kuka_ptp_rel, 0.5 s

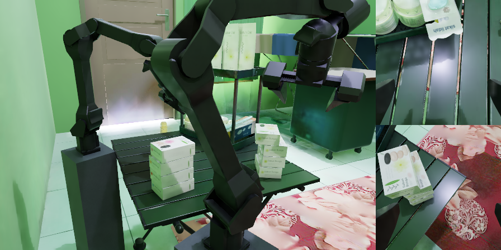R joints -15 64 71 -67 -23 -25, 261 -313 237, 55 25 -80, 30 -95 -9, 86. L joints -63 89 71 -49 -24 -43, 223 28 147, 52 -13 -84, -25 -97 0, 85. Camera -328 -551 373, 65 69 -31, 73 -69 0

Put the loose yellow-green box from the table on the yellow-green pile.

END
